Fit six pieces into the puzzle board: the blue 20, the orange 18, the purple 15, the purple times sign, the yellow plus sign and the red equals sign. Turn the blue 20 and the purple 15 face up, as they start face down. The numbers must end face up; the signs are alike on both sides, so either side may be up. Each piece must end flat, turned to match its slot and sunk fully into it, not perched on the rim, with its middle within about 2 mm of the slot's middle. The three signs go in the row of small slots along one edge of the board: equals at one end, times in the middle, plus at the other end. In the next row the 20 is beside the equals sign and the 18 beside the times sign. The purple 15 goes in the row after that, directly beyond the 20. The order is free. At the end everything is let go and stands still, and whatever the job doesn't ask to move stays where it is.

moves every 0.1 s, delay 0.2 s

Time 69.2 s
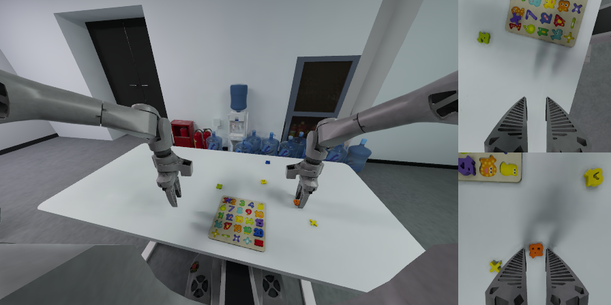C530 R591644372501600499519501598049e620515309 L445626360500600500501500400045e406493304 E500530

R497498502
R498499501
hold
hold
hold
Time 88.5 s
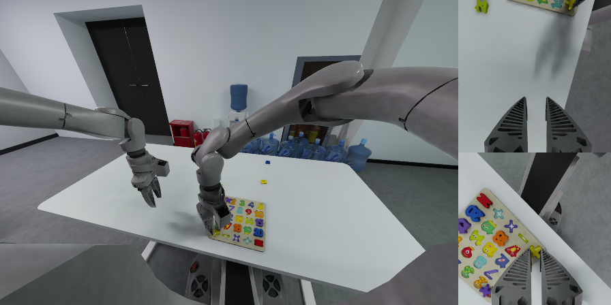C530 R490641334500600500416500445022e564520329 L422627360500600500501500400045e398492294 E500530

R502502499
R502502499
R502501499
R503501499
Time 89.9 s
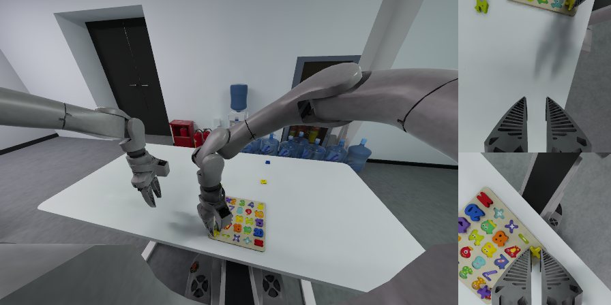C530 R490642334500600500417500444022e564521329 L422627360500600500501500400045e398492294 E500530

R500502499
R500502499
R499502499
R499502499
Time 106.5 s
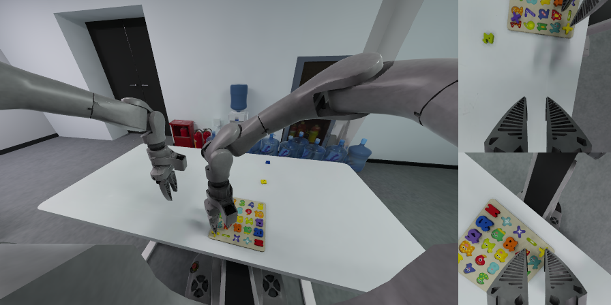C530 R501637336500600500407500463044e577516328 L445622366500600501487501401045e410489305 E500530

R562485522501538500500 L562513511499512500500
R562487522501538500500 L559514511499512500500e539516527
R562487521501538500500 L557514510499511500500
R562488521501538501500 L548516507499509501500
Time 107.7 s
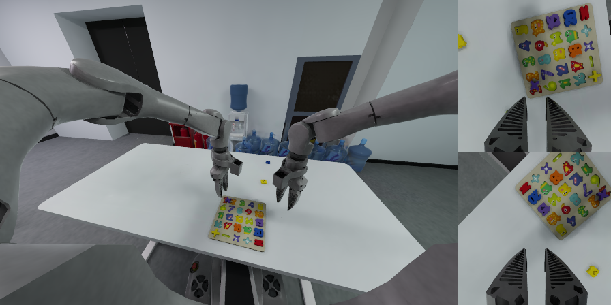C530 R568628357500600500449500586044e624511303 L497634379500600500456500410045e447500326 E500530

R522496505500512500500 L501501500
R514497503499507501500 L501500501
R509498502499504501500
R503498500
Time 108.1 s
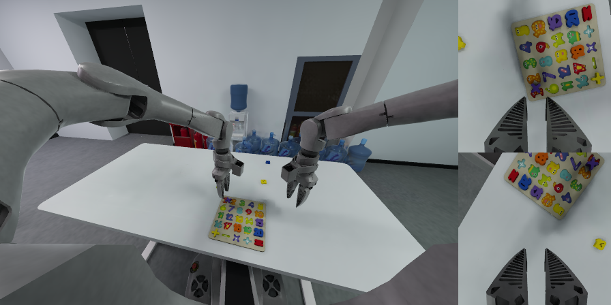C530 R577627361500600500464500593044e627512299 L497635379500600500456500410045e449501327 E500530

R500499498
R499499498
R499499498
R499499498
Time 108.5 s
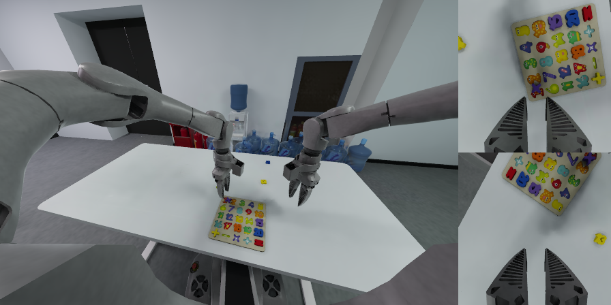C530 R578627361500600500465500594044e628512299 L497635379500600500456500410045e449501327 E500530

R499499498
R499499498
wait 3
L504504497
L509508495500501500500
L510511494
L509513495
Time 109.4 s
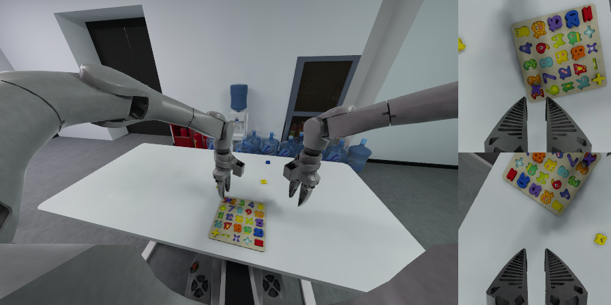C530 R578627360500600500465500594044e628512298 L499636378500600500455500411045e450502327 E500530

L507512496
L505510497
L502507499
L500505500
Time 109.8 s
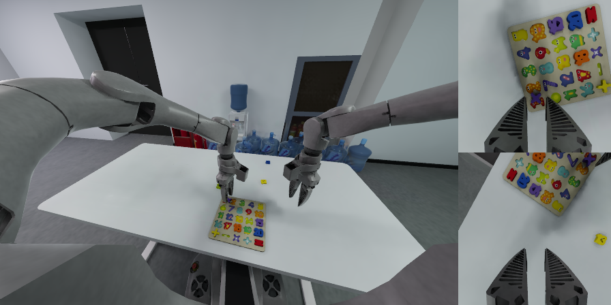C530 R578627360500600500465500594044e628512298 L502641376500600500454500411045e452505328 E500530

L500503500
L499502500
hold
hold
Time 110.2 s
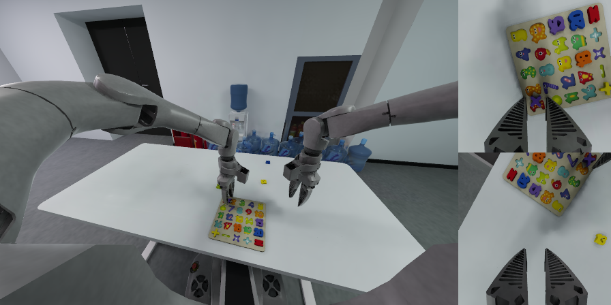C530 R578627360499600500465500594044e628512298 L503642376501600500454500411045e453506328 E500530

hold
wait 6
L500500500500500500495
L500500500500500500495
L500500500500500500491
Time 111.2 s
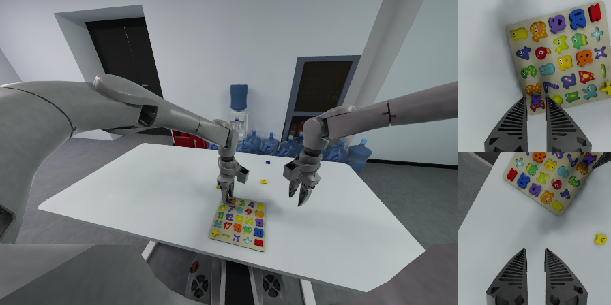C530 R578627360499600500465500594044e628512298 L503642376500600500455500411042e453506328 E500530

L501500500500500500491
L501500500500500500491
L500500500500500500491
L500500500500500500491
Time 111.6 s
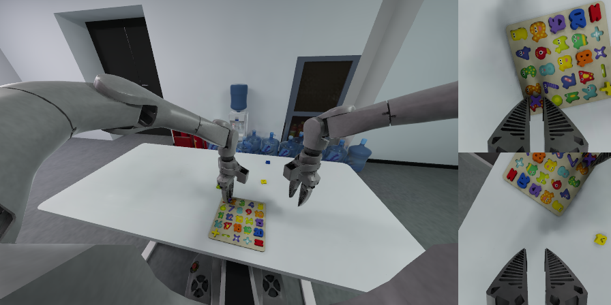C530 R578627360499600500465500594044e628512298 L503642376500600500455500411028e453506328 E500530

L500500500500500500491
L500500500500500500493
L500500500500500500493
L500500500500500500495
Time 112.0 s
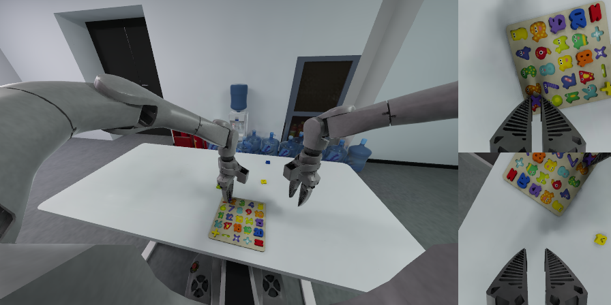C530 R578627360499600500465500594044e628512298 L503642376500600500455500411021e453506328 E500530

L500500500500500500506
L501494498
L501488497500501500500
L502481487500509500500
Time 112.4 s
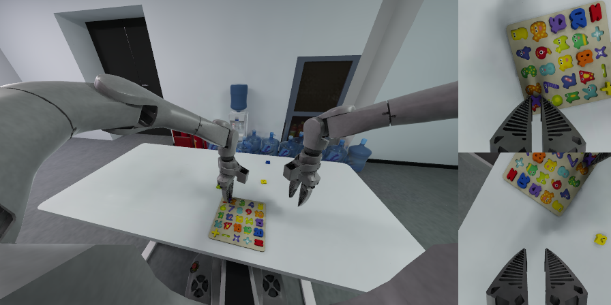C530 R578627360499600500465500594044e628512298 L503642376500600500455500411021e452505328 E500530

L504476478500516500500
L505479469500526500500
L506483464501533500500
L508489458500536500500
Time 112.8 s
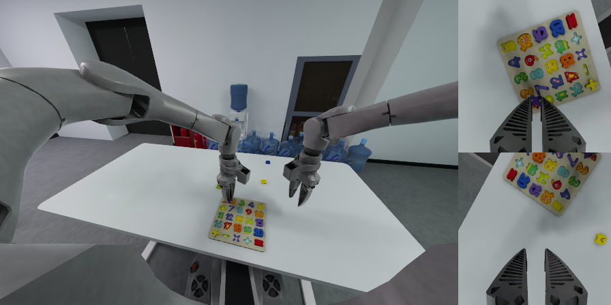C530 R578627360499600500465500594044e628512298 L504635367500600500437500423021e449499326 E500530

L509492456500538500500
L508497457500537500500
L508500458500535499500
L507502462500532499500
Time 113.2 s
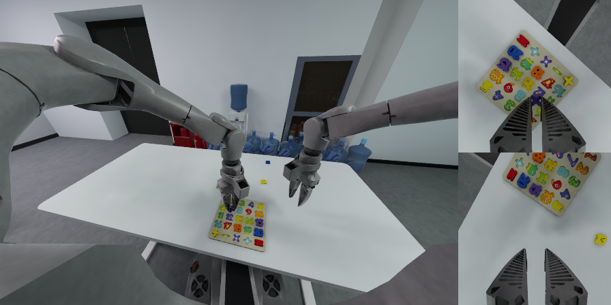C530 R578627360499600500465500594044e628512298 L507632350499600500406500465021e447492324 E500530

L506504464500529500500
L505506469500525500500e503503501
L505508472499522500500e504506502
L504511476499516500500
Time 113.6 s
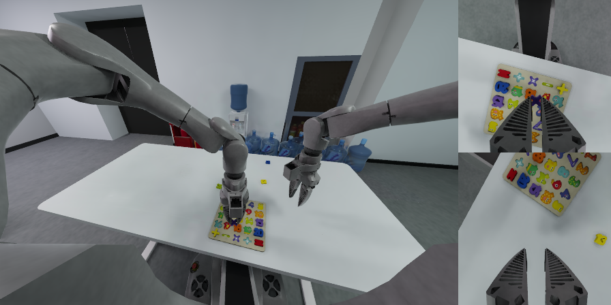C530 R578627360499600500465500594044e628512298 L509634337500600501400500505021e449490323 E500530

L504513480500512500500
L502512487500507500500
L501509493499503500500
L501505497
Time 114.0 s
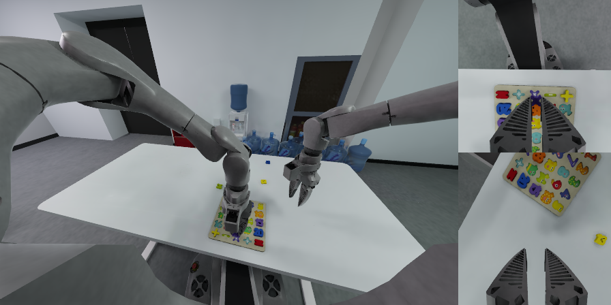C530 R578627360499600500465500594044e628512298 L511639330500600501402500522021e450492324 E500530

hold
hold
hold
hold
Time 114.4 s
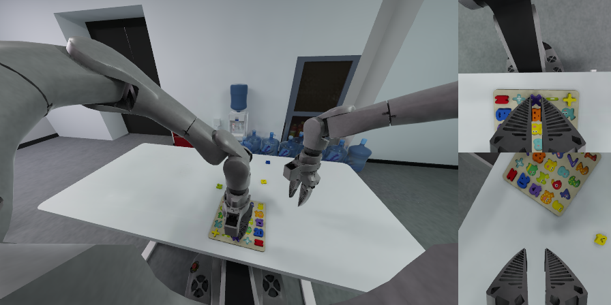C530 R578627360499600500465500594044e628512298 L511640329500600500403500523021e451493325 E500530

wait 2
L500501500
L500502501
L500503500
L500503500
L500502500
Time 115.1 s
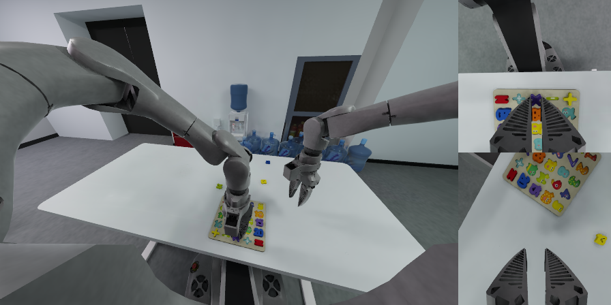C530 R578627360499600500465500594044e628512298 L511641329500600500403500523021e451494325 E500530

L500502501
hold
hold
hold
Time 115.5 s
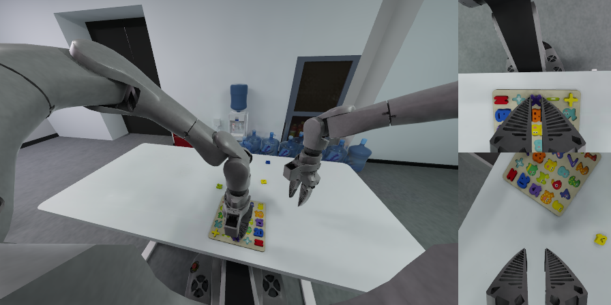C530 R578627360499600500465500594044e628512298 L511641329500600500403500523021e452494325 E500530

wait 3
L500501500
hold
L501501500
L501501501
L500502500
hold
L500502500
hold
